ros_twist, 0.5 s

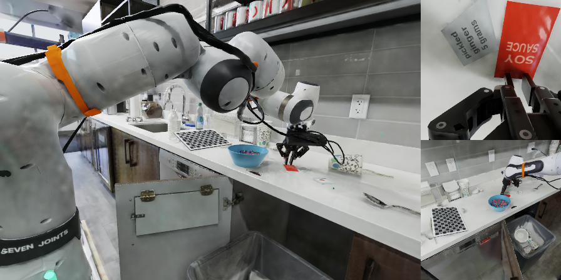R 840 6 17, 22 23 -95, -72 70 1, 18. Camera 14 -430 290, 63 74 -21, 77 -64 3

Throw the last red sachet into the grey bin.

twist: {linear: {x: 0.000, y: 0.000, z: 0.001}, angular: {x: -0.01, y: -0.01, z: 0.01}}
gripper: {position: 0.018}
